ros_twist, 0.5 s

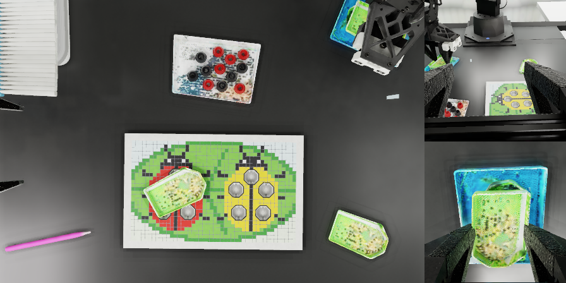R 161 -233 26, -1 -1 -100, 91 -41 0, 45. L -1 175 278, -1 -100 -4, -100 1 1, 59. Camera -4 -2 730, 1 -1 -100, -1 -100 1

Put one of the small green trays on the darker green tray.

right_twist: {linear: {x: 0.000, y: 0.001, z: 0.000}, angular: {x: -0.01, y: -0.01, z: 0.01}}
right_gripper: {position: 0.059}
left_twist: {linear: {x: 0.000, y: 0.000, z: 0.000}, angular: {x: 0.00, y: 0.00, z: 0.00}}
left_gripper: {position: 0.059}
